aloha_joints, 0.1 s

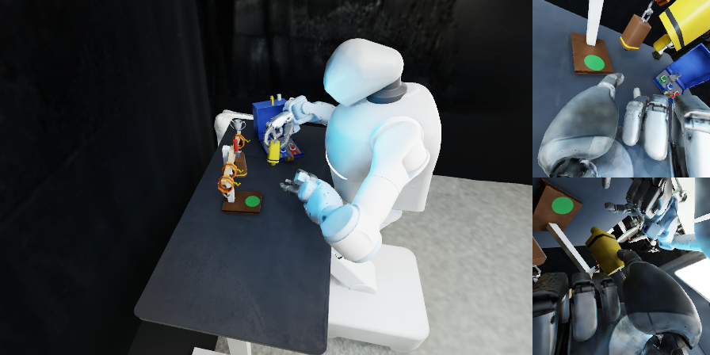R joints 5 -32 85 125 -110 31 -1, 367 -69 232, 4 79 -61, -100 -3 -10, 36, tips -55 -71 199, -53 -116 200, -27 -76 98, -7 -80 92, 11 -87 83. L joints 68 -57 -18 123 109 -1 1, 318 9 111, 86 -50 -14, -52 -82 -26, 33, tips -49 75 197, -48 117 197, -22 76 100, -3 78 94, 16 85 83. Camera 309 932 973, 7 -74 -67, -100 -10 0
[1.188, -0.987, -0.307, 2.148, 1.899, -0.010, 0.025, 0.34, -0.049, 0.075, 0.197, -0.048, 0.117, 0.197, -0.022, 0.076, 0.100, -0.003, 0.078, 0.094, 0.016, 0.085, 0.083, 0.085, -0.562, 1.476, 2.184, -1.921, 0.549, -0.019, 0.37, -0.055, -0.071, 0.199, -0.053, -0.116, 0.200, -0.027, -0.076, 0.098, -0.007, -0.080, 0.092, 0.011, -0.087, 0.083]

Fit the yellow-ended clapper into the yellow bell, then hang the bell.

[1.176, -0.981, -0.298, 2.143, 1.892, 0.004, 0.025, 0.38, -0.049, 0.075, 0.197, -0.048, 0.116, 0.197, -0.022, 0.076, 0.100, -0.003, 0.078, 0.094, 0.016, 0.085, 0.083, 0.085, -0.562, 1.476, 2.184, -1.921, 0.549, -0.019, 0.00, -0.055, -0.071, 0.199, -0.052, -0.116, 0.200, -0.027, -0.076, 0.098, -0.007, -0.080, 0.092, 0.011, -0.087, 0.083]
